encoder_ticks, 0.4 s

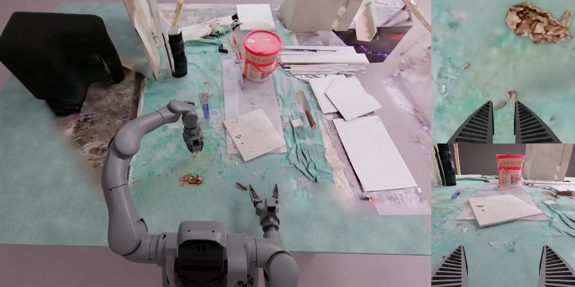R joints -127 3 9 -163 4 -17 7, 342 -259 68, 93 1 -36, 2 -100 3, 119. L joints -64 20 131 -74 -18 -32 -63, 548 92 54, 1 -2 -100, -30 95 -2, 35. Camera -88 -44 1187, 52 2 -86, 3 -100 -1
602,2085,2151,198,2096,1857,2125,119,1320,2279,3542,1208,1845,1690,1334,35

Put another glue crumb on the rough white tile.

602,2085,2151,198,2096,1857,2125,118,1303,2260,3587,1224,1832,1647,1358,37
